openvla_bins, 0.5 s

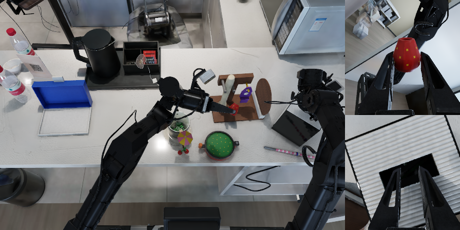R 497 -31 868, 53 5 84, 50 79 -36, 21. L 167 -14 703, 94 25 -24, -25 1 -97, 29. Camera 918, 0 -48 -88

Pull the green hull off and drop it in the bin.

122 128 119 127 128 128 54 128 128 128 128 128 128 65
